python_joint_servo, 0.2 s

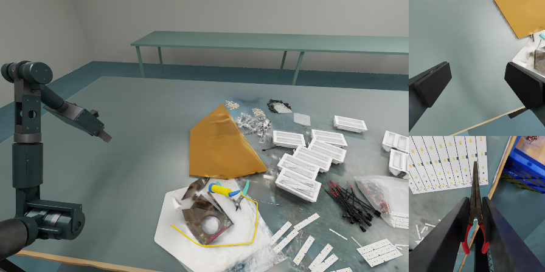R joints 64 31 -127 -82 148 41 41, 228 -823 79, 1 0 -100, -99 -16 -1, 15. L joints -136 -94 95 -101 -12 123 14, 639 375 272, 38 -20 -90, -47 -88 0, 72. Torso joints 104. Base. Camera 102 1 682, 79 1 -61, 1 -100 0
right.servo_j([1.125, 0.535, -2.222, -1.437, 2.588, 0.722, 0.719])
right.gripper.move(0.015)
left.servo_j([-2.369, -1.642, 1.654, -1.767, -0.202, 2.144, 0.237])
left.gripper.move(0.072)
torso.move(0.104)
base.move(0.000, 0.000, 0.000)

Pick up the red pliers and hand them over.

right.servo_j([1.145, 0.523, -2.225, -1.435, 2.547, 0.737, 0.739])
right.gripper.move(0.005)
left.gripper.move(0.071)
base.move(0.000, 0.000, 0.001)
